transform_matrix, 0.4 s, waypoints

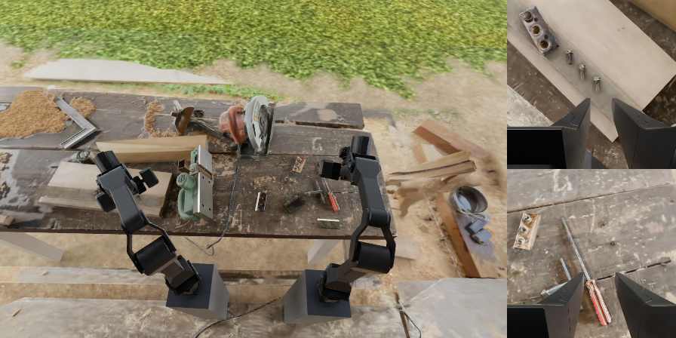R 380 -289 135, 46 -7 -88, -16 -99 -1, 30. L 269 455 131, 31 26 -91, 65 -76 1, 20. Camera -134 17 965, 53 2 -85, 5 -100 1
right matrix: 0.872 -0.161 0.461 0.380 -0.148 -0.987 -0.065 -0.289 0.466 -0.011 -0.885 0.135; gripper: 0.030
left matrix: 0.696 0.647 0.313 0.269 0.593 -0.763 0.258 0.455 0.405 0.006 -0.914 0.131; gripper: 0.020

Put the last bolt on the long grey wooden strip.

right matrix: 0.872 -0.161 0.462 0.380 -0.147 -0.987 -0.065 -0.289 0.466 -0.011 -0.884 0.135; gripper: 0.031
left matrix: 0.697 0.645 0.313 0.264 0.592 -0.764 0.257 0.451 0.405 0.006 -0.914 0.140
